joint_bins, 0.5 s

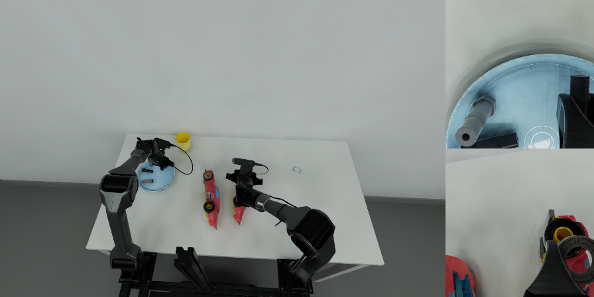R joints 48 98 -56 -65 40 101, 357 -104 143, 73 -8 -68, -14 -99 -3, 37. L joints 0 119 -82 -8 46 23, 441 279 40, 20 -7 -98, -33 -94 0, 14. Camera -134 -39 1023, 57 3 -82, 5 -100 -1

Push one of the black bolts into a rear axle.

115 142 120 123 116 127 64 128 128 128 128 128 128 7
